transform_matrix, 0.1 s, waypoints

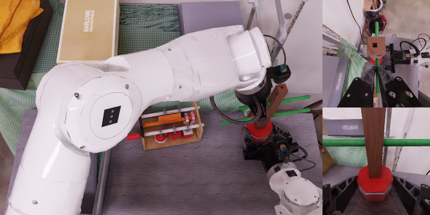R 422 -270 -67, 91 16 -38, 18 -98 0, 72. L 418 -227 100, 8 -38 -92, -98 -18 -1, 8. Camera 24 3 876, 44 0 -90, 1 -100 0
right matrix: 0.373 0.177 0.911 0.422 0.067 -0.984 0.164 -0.270 0.925 0.000 -0.380 -0.067; gripper: 0.072
left matrix: 0.157 -0.984 0.081 0.418 -0.907 -0.176 -0.383 -0.227 0.391 -0.014 -0.920 0.100; gripper: 0.008

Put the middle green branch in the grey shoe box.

right matrix: 0.369 0.173 0.913 0.422 0.059 -0.985 0.163 -0.270 0.928 -0.006 -0.373 -0.067; gripper: 0.031
left matrix: 0.158 -0.984 0.085 0.417 -0.897 -0.179 -0.404 -0.223 0.413 -0.013 -0.911 0.098; gripper: 0.000
